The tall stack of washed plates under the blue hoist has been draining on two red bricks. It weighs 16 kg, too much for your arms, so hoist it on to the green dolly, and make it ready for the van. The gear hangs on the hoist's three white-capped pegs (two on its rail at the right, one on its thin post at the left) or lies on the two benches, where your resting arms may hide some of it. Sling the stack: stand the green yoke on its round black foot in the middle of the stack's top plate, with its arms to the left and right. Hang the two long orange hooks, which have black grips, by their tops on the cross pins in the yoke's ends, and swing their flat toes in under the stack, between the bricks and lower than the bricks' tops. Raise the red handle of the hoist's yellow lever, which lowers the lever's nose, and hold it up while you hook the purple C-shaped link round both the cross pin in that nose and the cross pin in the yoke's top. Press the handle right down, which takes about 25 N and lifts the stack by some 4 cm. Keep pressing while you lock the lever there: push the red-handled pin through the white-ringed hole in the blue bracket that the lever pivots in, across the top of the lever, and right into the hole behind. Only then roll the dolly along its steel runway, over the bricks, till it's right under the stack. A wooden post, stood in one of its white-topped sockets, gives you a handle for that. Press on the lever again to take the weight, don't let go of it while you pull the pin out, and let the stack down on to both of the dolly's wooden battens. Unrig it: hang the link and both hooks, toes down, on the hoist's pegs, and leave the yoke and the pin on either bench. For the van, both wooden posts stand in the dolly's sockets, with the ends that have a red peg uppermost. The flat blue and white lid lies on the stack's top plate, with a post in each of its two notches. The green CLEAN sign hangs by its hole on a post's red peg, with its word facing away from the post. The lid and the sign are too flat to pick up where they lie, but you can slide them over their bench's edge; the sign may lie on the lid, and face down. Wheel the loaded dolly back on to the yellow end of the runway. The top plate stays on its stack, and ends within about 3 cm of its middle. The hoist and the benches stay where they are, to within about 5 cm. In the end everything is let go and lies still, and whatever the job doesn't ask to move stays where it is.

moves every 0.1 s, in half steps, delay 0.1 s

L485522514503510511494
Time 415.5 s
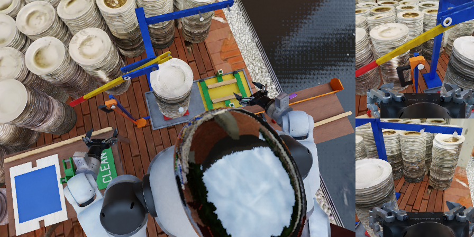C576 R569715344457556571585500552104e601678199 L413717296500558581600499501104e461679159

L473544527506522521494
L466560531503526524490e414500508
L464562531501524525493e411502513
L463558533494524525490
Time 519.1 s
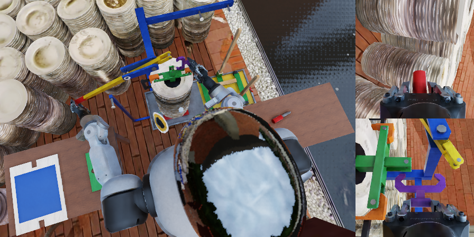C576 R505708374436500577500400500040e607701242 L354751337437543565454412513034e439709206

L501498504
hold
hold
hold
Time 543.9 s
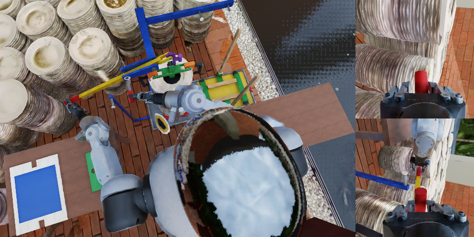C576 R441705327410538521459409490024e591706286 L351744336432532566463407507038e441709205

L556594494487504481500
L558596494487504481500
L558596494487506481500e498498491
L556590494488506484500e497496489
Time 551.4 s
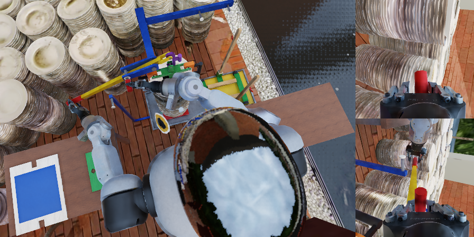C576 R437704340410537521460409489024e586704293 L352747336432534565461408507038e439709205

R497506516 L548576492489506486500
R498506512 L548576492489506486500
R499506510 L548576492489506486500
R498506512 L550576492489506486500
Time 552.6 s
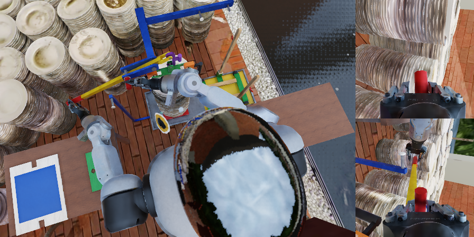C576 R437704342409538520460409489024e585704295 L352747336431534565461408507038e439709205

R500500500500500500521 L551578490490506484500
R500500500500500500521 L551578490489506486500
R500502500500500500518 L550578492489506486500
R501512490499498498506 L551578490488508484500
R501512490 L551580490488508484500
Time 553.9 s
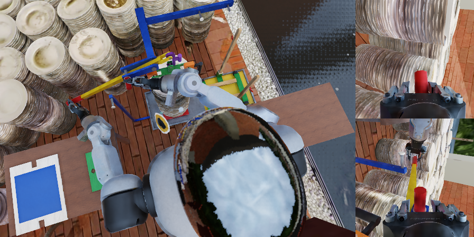C576 R436703343409537520460409488044e585704295 L352747336431533565462408507038e439708205

L551580490488506484500
L551578490490506484500
L551578490490506484500
R526490495 L547572491489508486500
R555478489 L545566490491508489500
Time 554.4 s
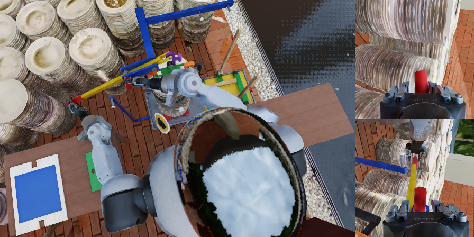C576 R438703342410538520460409489044e587703294 L352747336432534565461408507038e439708205

R555472489 L543562490491508489500
R556476494492508506500 L538558491491508489500
R565486499483514507500 L536554492491510489500
R556492502488512507500 L536554492489508488500
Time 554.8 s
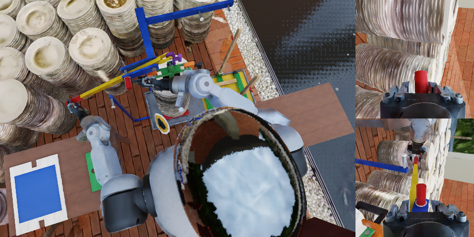C576 R451700341410537522461408496044e597702289 L352746336433533566462408507038e438708205

R555492504485512508500 L531546493491506489500
R565494507480518511500 L525536495491506489500
R556498508485516508500 L524534497492506491500
R556498502485514508500 L518524497493504494500
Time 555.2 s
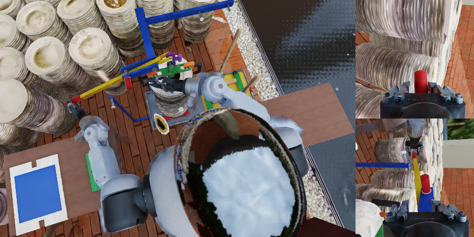C576 R462700342410535526467406510044e607699280 L352745336434535567460409510036e436707204

R567496507480518511500 L513516500495504494500
R557498506483516507500e534488448 L510514501495504494500
R555498506485516508500e531486445 L508506502495502494514
R565496507482518511500 L504500501
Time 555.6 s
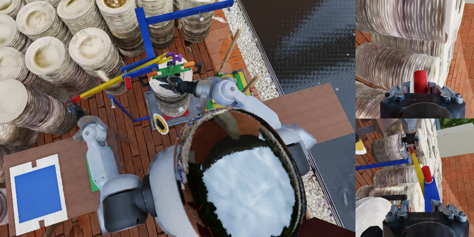C576 R474700343411533532475407526044e615696270 L351746336436538566458410512038e435707204

R558500507485516508500 L503496505498502499496
R558500507483516507500 L505502504500502500505
R565498505480518511500 L508508500499502498506
R559502505485516508500 L510510501499502498509
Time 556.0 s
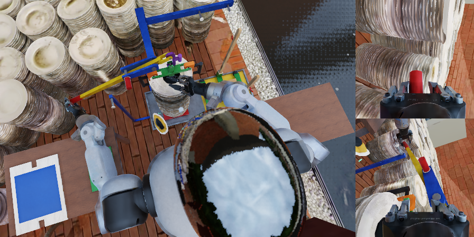C576 R487701344413532538485410541044e622691260 L350743337435538566458410511048e434706204

R559502505485516508505 L510510501
R567500505481518509505 L510512501
R561502506483516507500 L510512501
R561502504485516508500 L510512501
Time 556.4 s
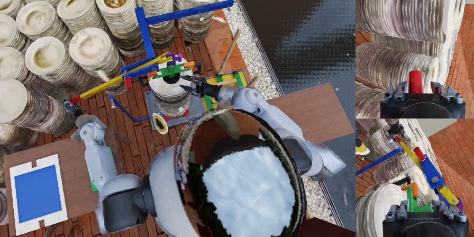C576 R498701344416532543495415553048e628684249 L350743337435538566459410511050e434706204

R570504504483516509500 L511512499
R564504502485514508500 L509510498
R565504505485516508500 L504508499
R570504502483518509500 L502504501e510504503
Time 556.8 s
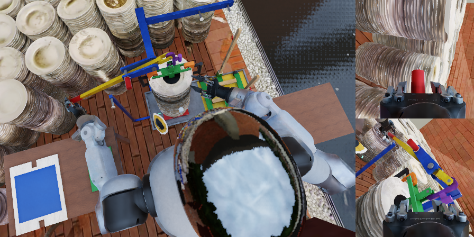C576 R511702345418532548507422563049e631677238 L351744337436539567458410512050e435707204

R568504504485516508500 Le511504503
R566504503485516508500
R572508503483518509500 L496496501
R570510502484518510500
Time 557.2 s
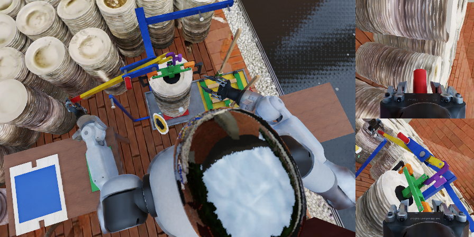C576 R525703345422532553519431570049e631671227 L352745337436539567458410512050e435707204

R572510503484518510500
R575510501483520509500
R570512502485518508500
R570512502485518508500
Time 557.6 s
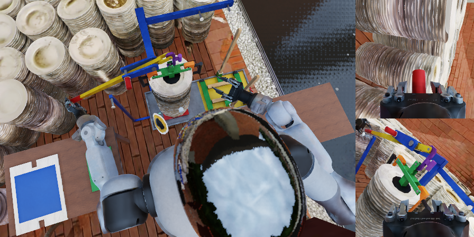C576 R538705345426533559533442574049e628666217 L351745337436539567458410512050e435707204

R577512502484520510500
R570512502487518509500
R570514502486518511505
R575512501484520512505
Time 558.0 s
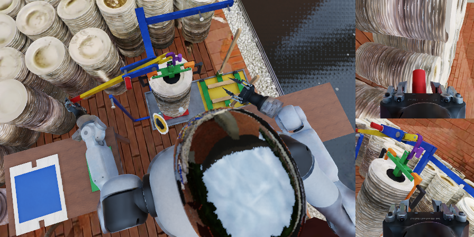C576 R551707345431534564546453575050e626663210 L352745337436539567458410512050e436707204

R573514501484518510500
R574516503487518509500
R577518506486520511500
R574518505484520510500
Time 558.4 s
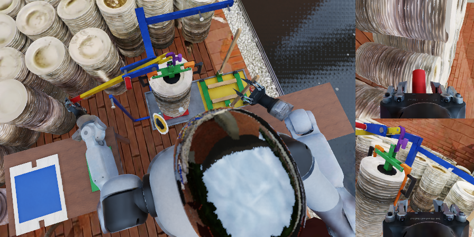C576 R565709345436535569559465573053e624660206 L352745337436539567458410512050e436707204

R573518507484518510500
R574520510486518511500
R572522509486518511500
R569524512484518512500
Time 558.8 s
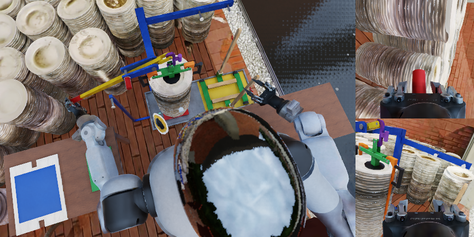C576 R579713346441537572570478568053e623660205 L352745337436539567458410512050e436707204

R571526519484518512500
R565524519486516511500
R559528526486516512500
R555532533486516512500
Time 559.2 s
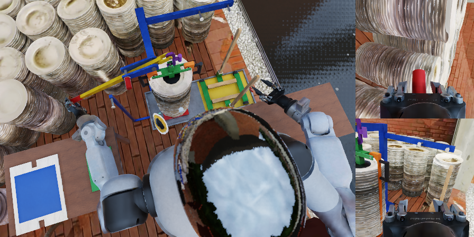C576 R591718350446540574579492561053e624661207 L352745337436539567458410512050e436707204

R542526527489512509500
R517522528492506506500
R499522531497504503500
R495516532499502502500
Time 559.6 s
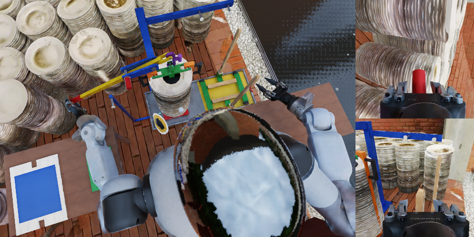C576 R595723356448542575582499557053e626665212 L352745337436539567458410512050e436707204

R493516523
R492510521
R491510516
R494508513
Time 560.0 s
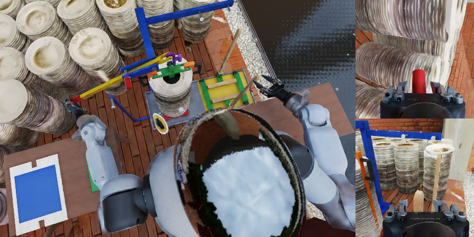C576 R593725360448542575582500557053e627668216 L352745337436539567458410512050e436707204

R497506511
R497506511
R495506511
R495506511
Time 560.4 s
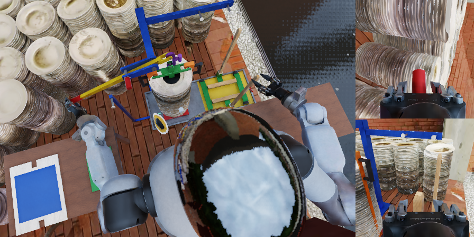C576 R592726362448542575582500557053e627669218 L352745337436539567458410512050e436707204

R498504508
R501502504500502500479
R503502503498502499479
R502502501500500500485
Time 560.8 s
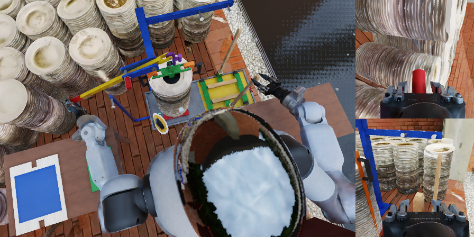C576 R592727362449542575583501557036e627670219 L352745337436539567458410512050e436707204

hold
hold
hold
hold
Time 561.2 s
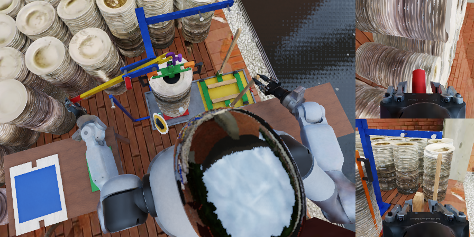C576 R592727363448542575582500557033e627670218 L352745337436539567458410512050e436707204

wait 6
R494498500
R488496498
R475496494
R465498492
R452500486498498499500
R444498485498496499500
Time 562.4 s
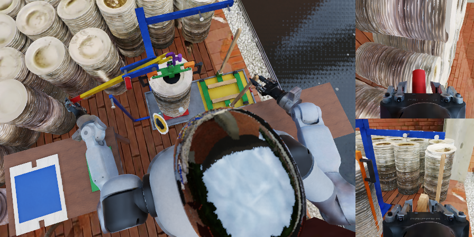C576 R587727362449542575583500556033e626671217 L352745337436539567458410512050e436707204

R427496480499492502500
R413496476499490504500
R435496481499492502500
R438496484499492502500
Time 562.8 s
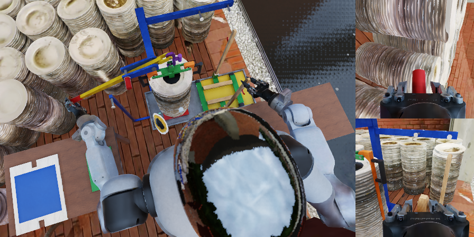C576 R574727358446542572580500560033e624671216 L352745337436539567458410512050e436707204

R434498484500492500500
R434496484500492500500
R425496478499490502500
R421496478501490502500
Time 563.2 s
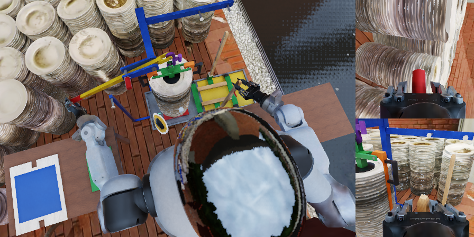C576 R563727355443543570577500563033e624673216 L352745337436539567458410512050e436707204

R429496481501490502500
R427494478499490502500
R427496480499490502500
R430494481499490502500
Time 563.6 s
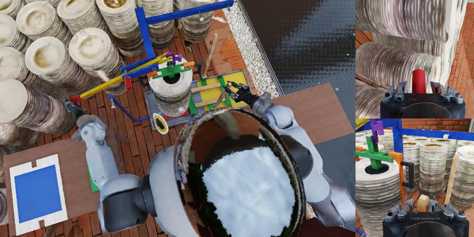C576 R549727352439542567574500568033e623675217 L352745337436539567458410512050e436707204

R429494479499490502500
R425496480499490502500
R430496481499490502500
R427494478499488502500
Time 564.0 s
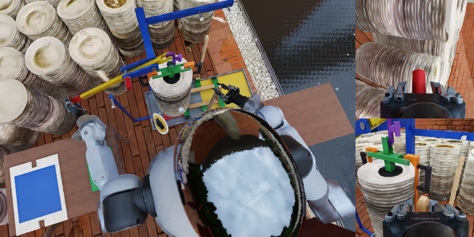C576 R536727349435542563569500572033e622678219 L352745337436539567458410512050e436707204

R425494478500488500500
R431494479499490502500
R428494476499488502500
R425494478499488502500
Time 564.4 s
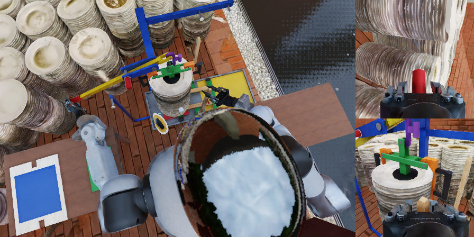C576 R524727345431543558564500577033e621682223 L352745337436539567458410512050e436707204

R431494479499488502500
R430494477499488502500
R427494478499488502500
R431494479499490502500
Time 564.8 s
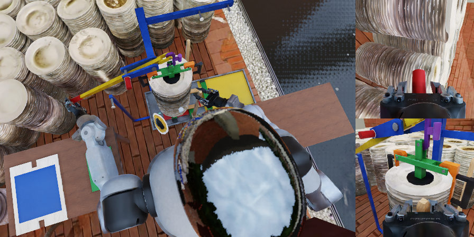C576 R511727342427543553559500581033e619686228 L352745337436539567458410512050e436707204

R430494477499488502500
R432496477499488502500
R445496481499490502500
R453496484499492502500
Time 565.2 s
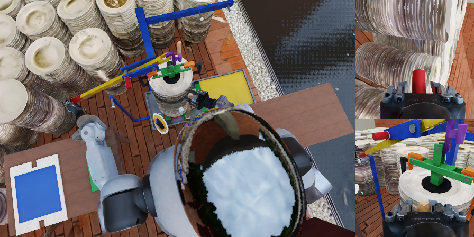C576 R499727339423542548553500585033e616691233 L352745337436539567458410512050e436707204

R460498486499494502500
R464498487499494502500
R474500488
R478500489500496500500
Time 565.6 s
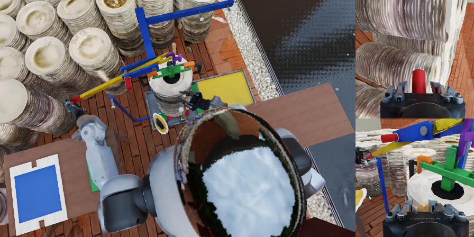C576 R492727337421542546550500587033e613694235 L352745337436539567458410512050e436707204

R479500492498496499500
R481500492
R484500491499496502500e504502514
R486500492e506500514
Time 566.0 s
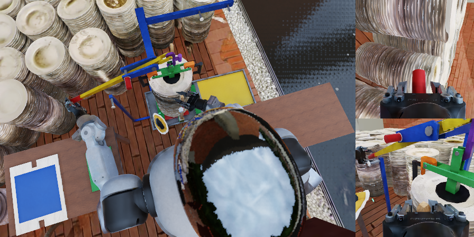C576 R489727336421542544549500587033e612696237 L352745337436539567458410512050e436707204

R486500492
R486500492498496499500
R488500492
R493500494
